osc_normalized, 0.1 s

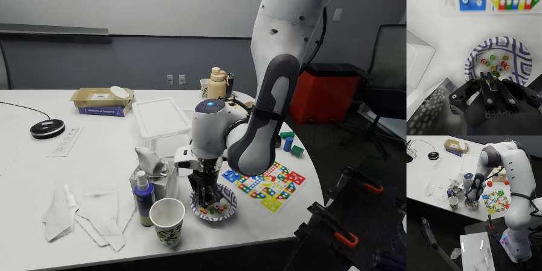R 484 175 18, 0 0 -100, -100 2 0, 15. Camera 167 515 590, 58 -59 -56, -70 -72 4

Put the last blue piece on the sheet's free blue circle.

[-0.002, -0.005, 0.022, 0.000, 0.000, 0.000, 1.00]
